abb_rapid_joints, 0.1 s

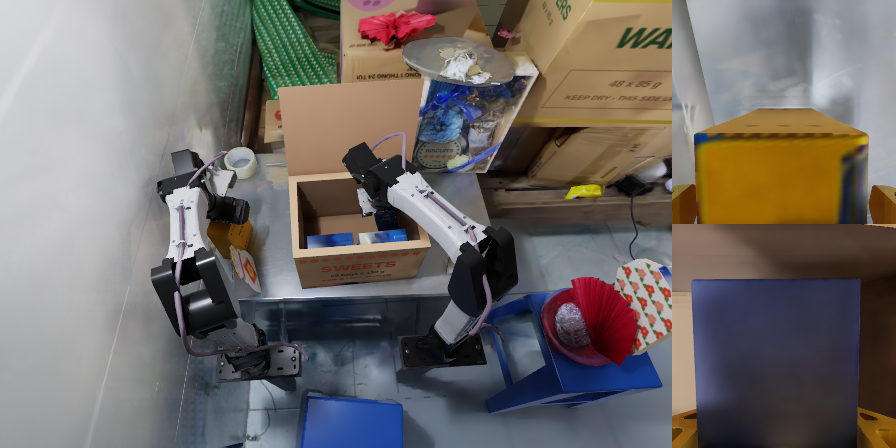R joints 30 95 86 -66 21 24, 334 -103 172, 37 -19 -91, 3 -98 22, 50. L joints 16 92 77 -56 11 27, 353 300 147, 36 -9 -93, -23 -97 1, 75. Camera -141 39 927, 49 -2 -87, -6 -100 -1
T_ROB_R: MoveAbsJ [30.1,95.4,85.5,-66.5,21.2,23.6], vmax, fine, tool0;
T_ROB_R: g_MoveTo 50.0;
T_ROB_L: MoveAbsJ [16.1,92.0,76.5,-55.7,11.2,27.4], vmax, fine, tool0;
T_ROB_L: g_MoveTo 75.3;

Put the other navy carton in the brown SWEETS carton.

T_ROB_R: MoveAbsJ [28.8,94.4,82.7,-64.2,19.9,22.8], vmax, fine, tool0;
T_ROB_R: g_MoveTo 44.6;
T_ROB_L: g_MoveTo 75.9;
